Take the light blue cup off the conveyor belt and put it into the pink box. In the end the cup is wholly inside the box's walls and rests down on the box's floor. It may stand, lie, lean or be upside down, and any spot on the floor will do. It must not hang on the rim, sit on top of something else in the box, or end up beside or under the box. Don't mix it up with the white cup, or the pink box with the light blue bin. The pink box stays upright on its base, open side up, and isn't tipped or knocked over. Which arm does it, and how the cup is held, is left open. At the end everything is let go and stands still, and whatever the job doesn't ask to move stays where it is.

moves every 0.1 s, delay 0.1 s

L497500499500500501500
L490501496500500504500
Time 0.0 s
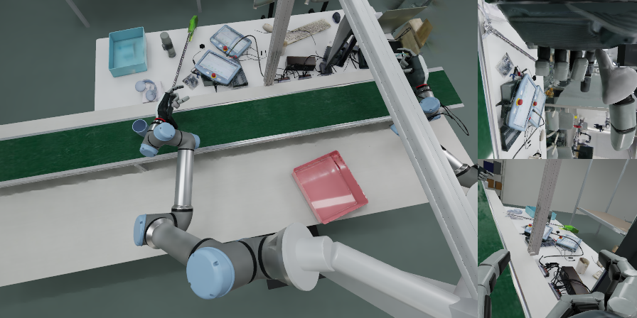C573 R719736465406504534532474591099 L432739413588491546459536584099

L479503491500499509500
L465505485500498515500
L450507478499498520500
L437510471498497526500
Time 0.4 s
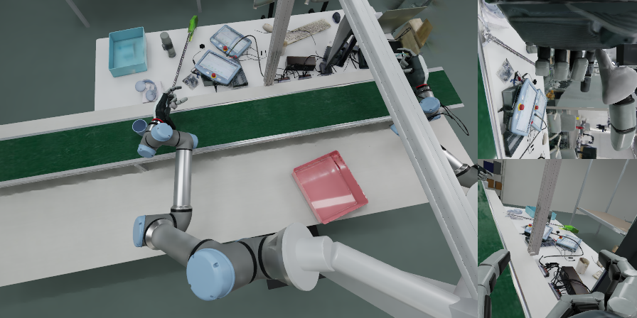C573 R719736465406504534532474591099 L427740411588499547456532584099

L425512463497497530500
L416514456496497533500
L409516448495497535500
L405518442494498536500
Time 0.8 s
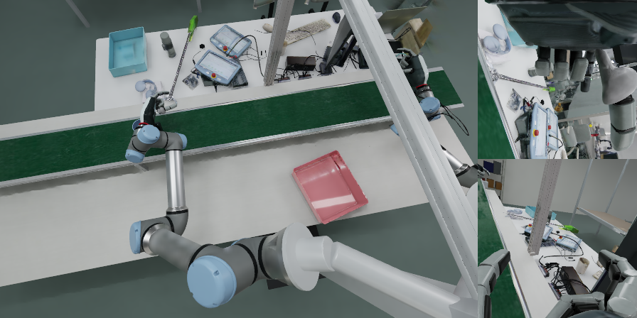C573 R719736465406504534532474591099 L409743402584522549447522582099

L404519436493498536500
L405519433492498534500
L410519431491499532500
L416518432491499530500
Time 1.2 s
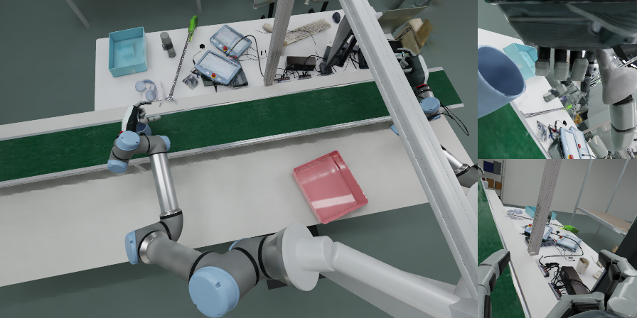C573 R719736465406504534532474591099 L386747387573549548441510580099

L425516435492499527500
L436514441492500523500
L448512451494500518500
L462509463495500513500
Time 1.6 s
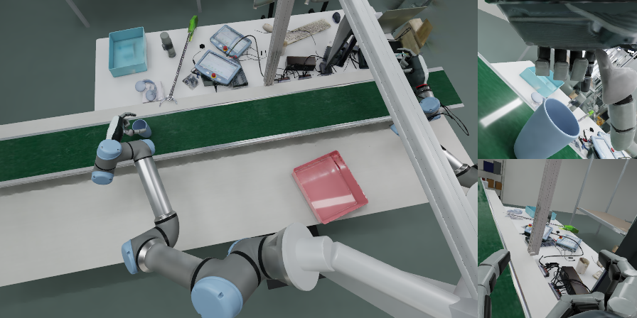C573 R719736465406504534532474591099 L369751372560566544439502579099

L475506476497500508500
L485503485498500505500
L492502492
L496501495
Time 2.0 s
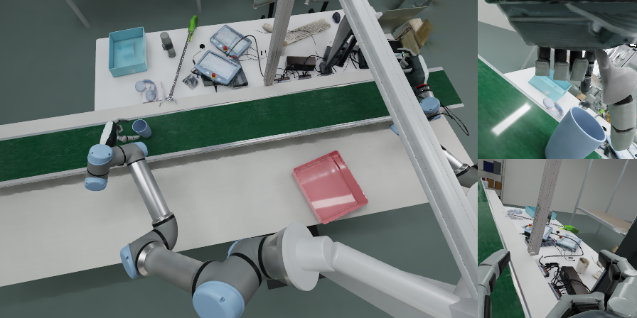C573 R719736465406504534532474591099 L364752367556571542439500580099

L498501497
L499500498
hold
hold
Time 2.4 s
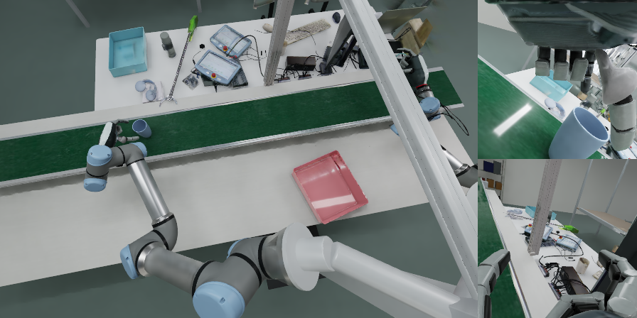C573 R719736465406504534532474591099 L363753366555572542439500580099

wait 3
L500505505
L499510508
L498514512
L498518514
L498519516
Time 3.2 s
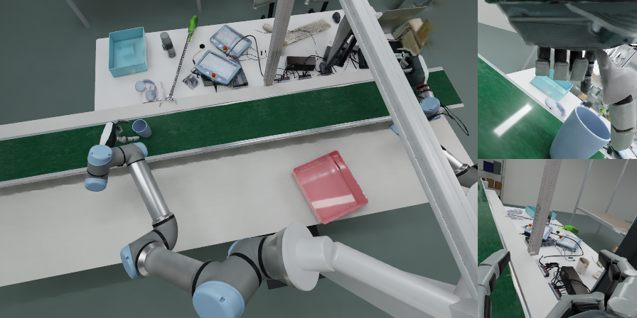C573 R719736465406504534532474591099 L363755367555572542439500579099

L499519517
L499515515
L501516513
L504517512
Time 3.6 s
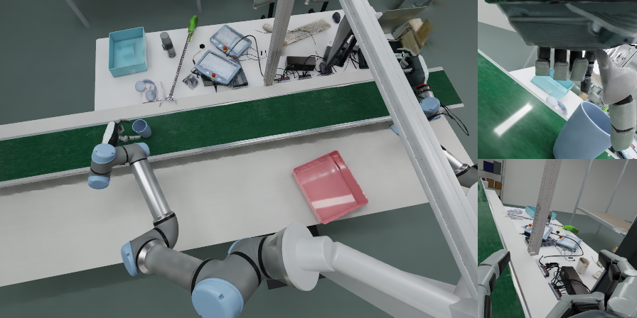C573 R719736465406504534532474591099 L362759371555572542439500579099

L506518511
L507520511
L506522510
L505520508
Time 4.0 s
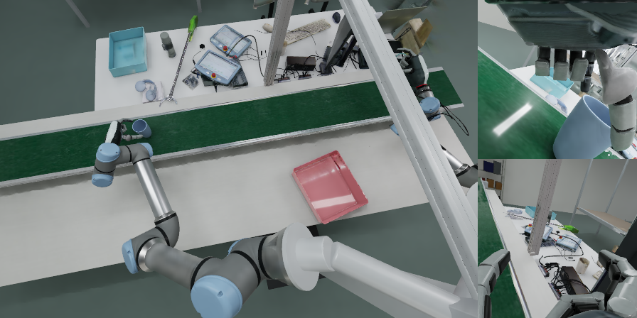C573 R719736465406504534532474591099 L364763373555572542439500580099

L507518509
L510517509
L513517510
L511513509
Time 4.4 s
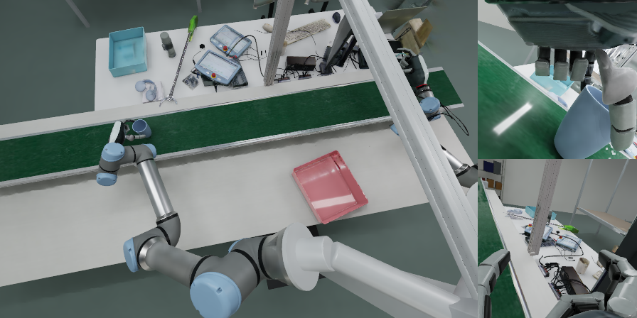C573 R719736465406504534532474591099 L365768375555572542439500579099

L510509508
L509506507
L506504505500499500460
L504503504500499500460
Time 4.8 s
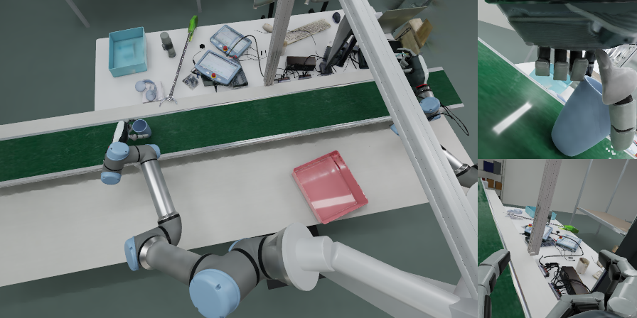C573 R719736465406504534532474591099 L368770377555572542439500579078

L503502502500499499460
L502502501500500499460
L501502501500500499460
L501502500500500500460
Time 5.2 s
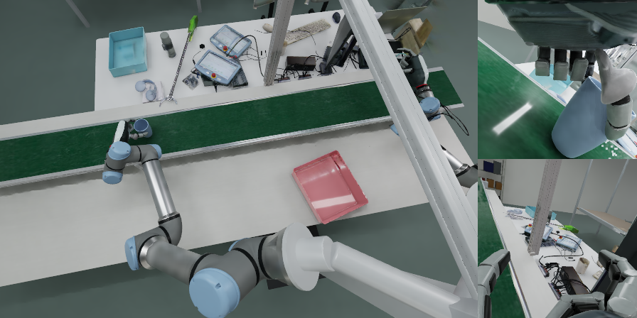C573 R719736465406504534532474591099 L368770378555572543439500579075

L501492500
L500482500
L500465500
L500448501
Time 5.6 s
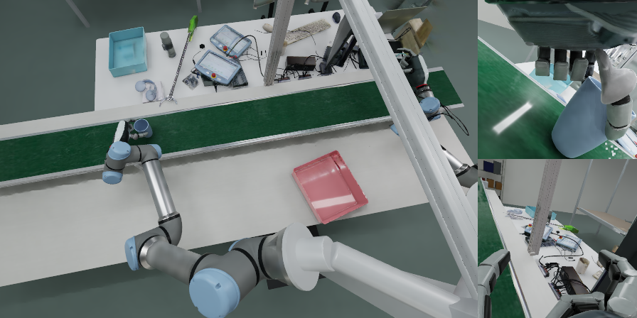C573 R719736465406504534532474591099 L368768377555572543438501579075

L501443502
L501444502
L501456502
L501466502
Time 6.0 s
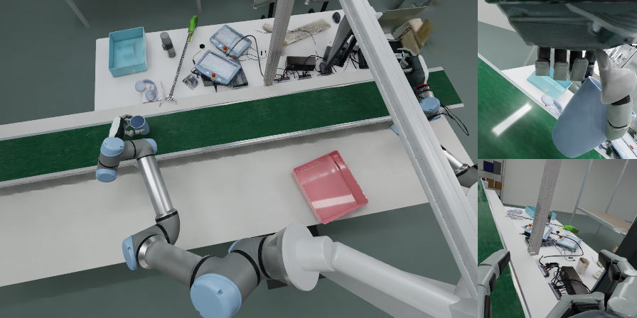C573 R719736465406504534532474591099 L368756377555572543438500579075

L500478502
L500486501
L500491501
L500494501
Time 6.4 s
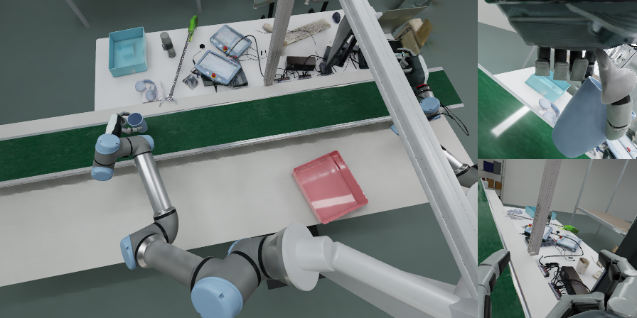C573 R719736465406504534532474591099 L368751377555572543439500579075

L501495502
L501495502
L501496502
L500497501
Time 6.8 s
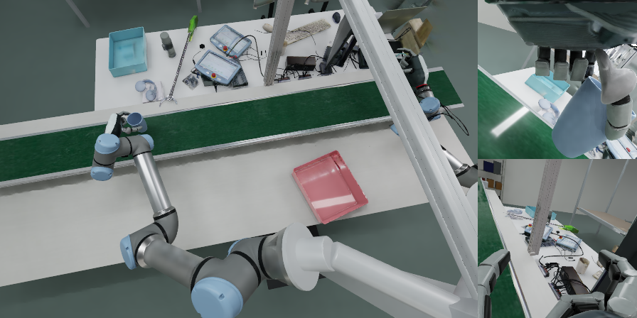C573 R719736465406504534532474591099 L368751377555572543439500579075

hold
hold
hold
hold
